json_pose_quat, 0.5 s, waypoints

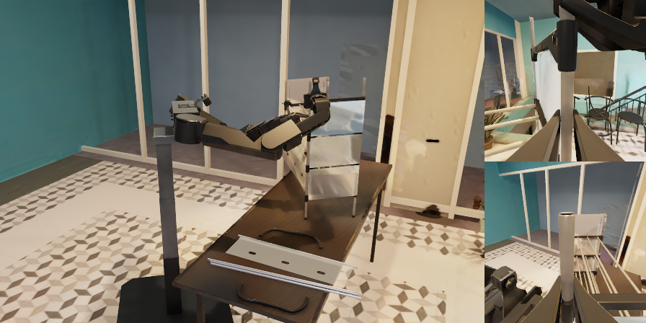R 686 -113 648, 8 100 1, 100 -8 5, 11. L 687 -107 545, 84 -48 25, -50 -87 0, 13. Base. Camera 10 -1987 1046, 17 92 -34, 98 -19 0
{"right": {"position": [0.686, -0.113, 0.648], "rotation": [0.471, -0.505, -0.489, -0.533], "gripper": 0.011}, "left": {"position": [0.687, -0.107, 0.545], "rotation": [0.203, 0.593, -0.158, 0.763], "gripper": 0.013}, "base": [0.000, 0.000, 0.000]}

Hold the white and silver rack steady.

{"right": {"position": [0.684, -0.111, 0.644], "rotation": [0.478, -0.494, -0.486, -0.540], "gripper": 0.000}, "left": {"gripper": 0.000}}
